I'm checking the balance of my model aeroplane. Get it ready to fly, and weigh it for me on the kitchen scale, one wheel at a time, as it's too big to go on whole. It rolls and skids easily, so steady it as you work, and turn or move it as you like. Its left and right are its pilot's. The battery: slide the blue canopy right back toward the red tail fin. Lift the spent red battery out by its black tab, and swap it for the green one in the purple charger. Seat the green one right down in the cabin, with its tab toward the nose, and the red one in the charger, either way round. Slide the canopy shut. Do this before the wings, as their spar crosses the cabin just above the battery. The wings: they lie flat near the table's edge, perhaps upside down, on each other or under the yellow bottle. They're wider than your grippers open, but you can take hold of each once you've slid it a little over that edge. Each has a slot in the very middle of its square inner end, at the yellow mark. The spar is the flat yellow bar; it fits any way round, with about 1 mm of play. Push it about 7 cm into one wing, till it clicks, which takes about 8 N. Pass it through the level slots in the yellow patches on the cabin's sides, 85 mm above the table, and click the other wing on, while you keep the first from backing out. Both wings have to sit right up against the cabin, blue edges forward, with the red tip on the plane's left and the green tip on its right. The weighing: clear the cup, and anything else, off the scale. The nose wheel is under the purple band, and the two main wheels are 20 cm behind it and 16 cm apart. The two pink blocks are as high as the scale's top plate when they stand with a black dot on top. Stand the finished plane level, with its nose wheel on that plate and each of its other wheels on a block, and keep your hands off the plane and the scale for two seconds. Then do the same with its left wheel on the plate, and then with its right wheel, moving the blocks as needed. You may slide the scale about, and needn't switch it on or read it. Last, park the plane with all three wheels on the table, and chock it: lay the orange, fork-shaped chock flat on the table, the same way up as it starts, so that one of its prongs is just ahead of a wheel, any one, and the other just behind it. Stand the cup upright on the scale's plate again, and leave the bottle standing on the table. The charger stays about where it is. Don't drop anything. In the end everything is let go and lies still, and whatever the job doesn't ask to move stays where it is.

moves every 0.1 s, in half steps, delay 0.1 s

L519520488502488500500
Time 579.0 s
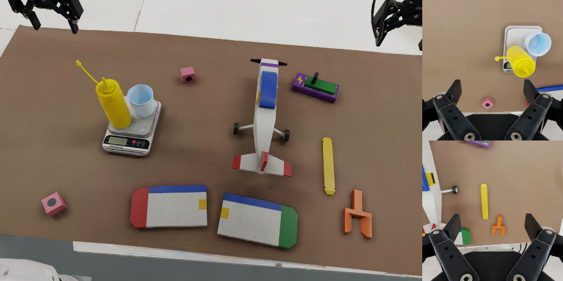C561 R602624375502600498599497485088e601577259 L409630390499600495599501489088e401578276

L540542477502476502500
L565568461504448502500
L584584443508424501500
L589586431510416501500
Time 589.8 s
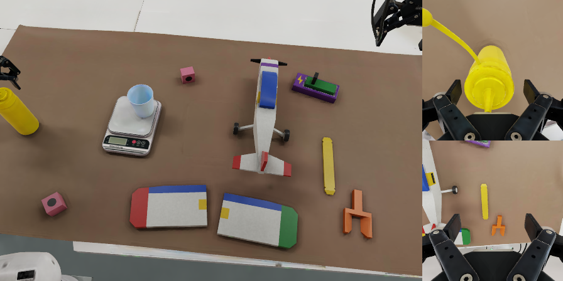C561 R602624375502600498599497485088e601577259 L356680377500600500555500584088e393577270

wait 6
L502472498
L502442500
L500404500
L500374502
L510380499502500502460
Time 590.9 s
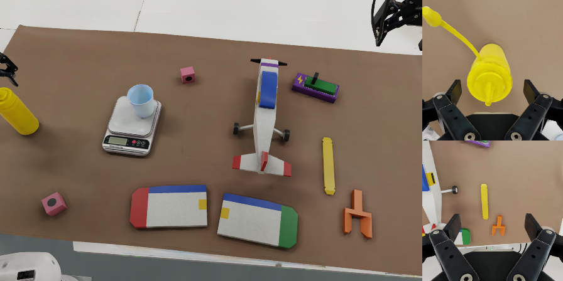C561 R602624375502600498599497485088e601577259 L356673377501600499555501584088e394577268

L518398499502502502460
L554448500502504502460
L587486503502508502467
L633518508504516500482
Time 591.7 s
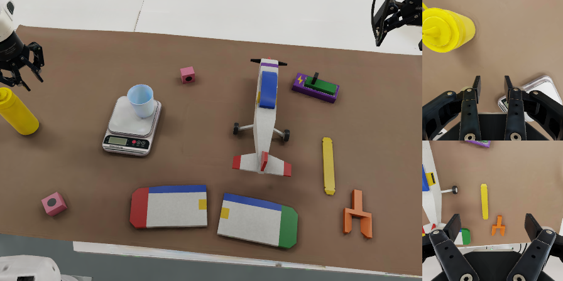C561 R602624375502600498599497485088e601577259 L388669382504600500568497574037e398576265

L684544498513542493500
L679542500512540493500
L675542503512540493500
L655538508510532495500
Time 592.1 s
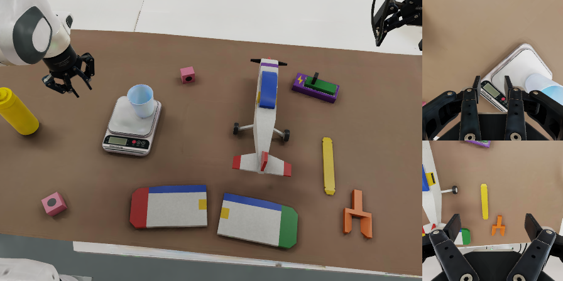C561 R602624375502600498599497485088e601577259 L418675382508600504580491560037e401576265

L637540513508526497500
L603534514506518498500
L577526516504510498500
L543514517504506498500
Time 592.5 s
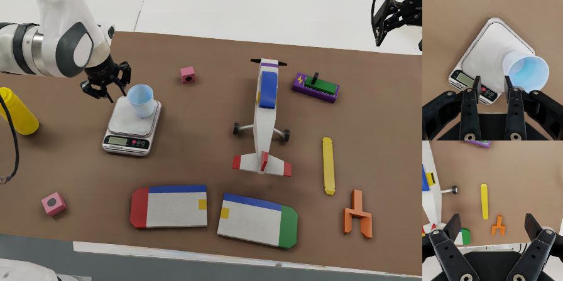C561 R602624375502600498599497485088e601577259 L436681382510599505586489550037e403577268

L521502516
L509496517
L505494516
L505494516
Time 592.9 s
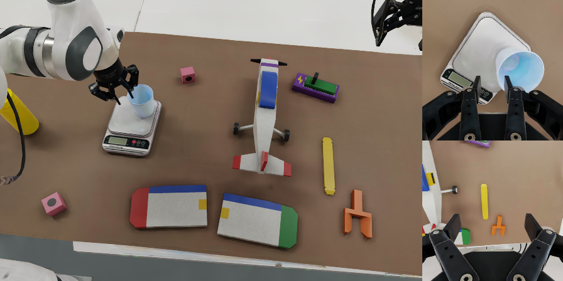C561 R602624375502600498599497485088e601577259 L438682382510599505586489549037e404577270

L505494514
L505496512
L503498508
L502500506
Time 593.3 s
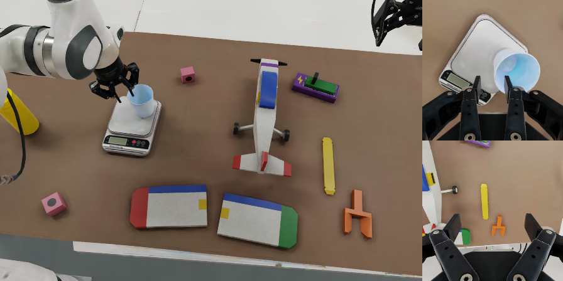C561 R602624375502600498599497485088e601577259 L439681383511599506586488549037e404577270

hold
hold
hold
L496500500
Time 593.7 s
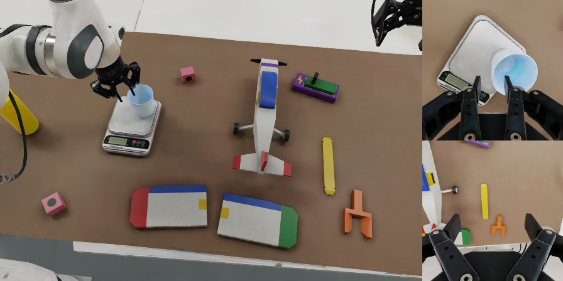C561 R602624375502600498599497485088e601577259 L439682384511599506586488549037e404577270

hold
hold
hold
hold
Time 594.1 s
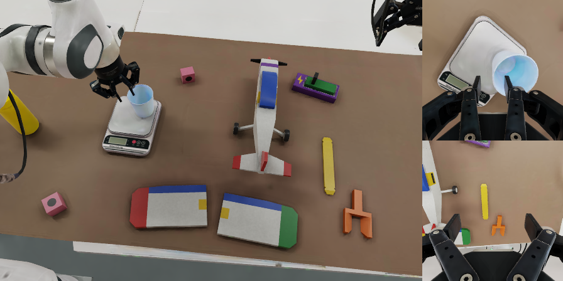C561 R602624375502600498599497485088e601577259 L439682384511599506586488549037e404577271

L500518500
L502536500
L504548500
L504556498
L502552496
L500544494
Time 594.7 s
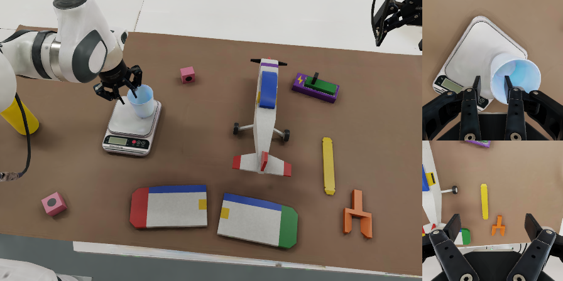C561 R602624375502600498599497485088e601577259 L440688385511599506586488549037e404578274

L497528492
L497516490
L497508490
L497504488
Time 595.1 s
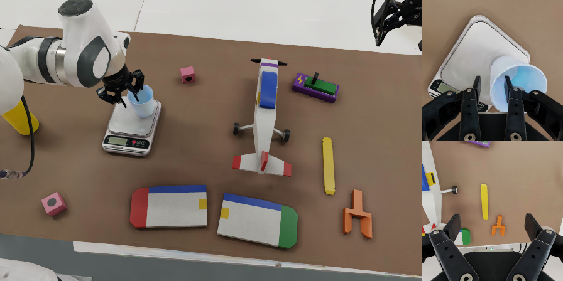C561 R602624375502600498599497485088e601577259 L440691386511599506586488549037e405578276

L497502488
L497500490
L497498492500500502464
L498494494500500502464
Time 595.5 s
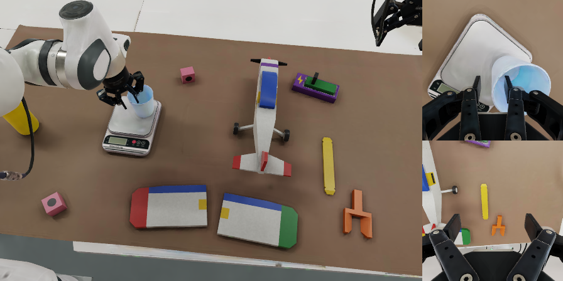C561 R602624375502600498599497485088e601577259 L440692385511599506586488549035e405578276

L498492494500500502466
L498494496500500502482
L498496496500500502495
L498498496500500502495
